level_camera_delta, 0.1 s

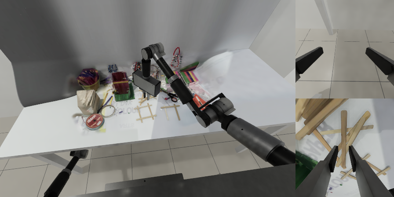R -10 594 494, -1 100 1, 78 1 -63, 20. L -478 996 457, -9 66 75, 99 -1 13, 82. Base. Head -7 50. Camera 611, 0 77 63, 100 0 0

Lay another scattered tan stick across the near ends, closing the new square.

R500500500500500500480 L500500500500500500500 B500500500 E500500
